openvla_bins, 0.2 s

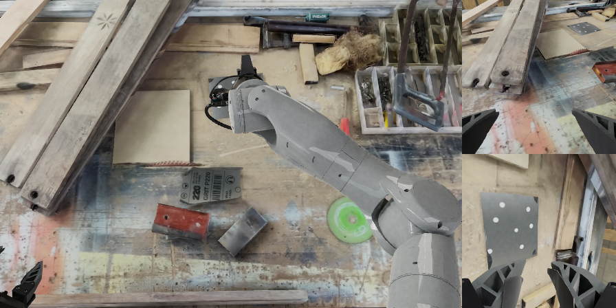R 37 -155 1070, -7 -31 95, -8 -95 -31, 29. L -401 199 905, 28 -48 83, 94 31 -13, 79. Camera 1066, 0 -37 -93

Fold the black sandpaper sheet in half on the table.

done
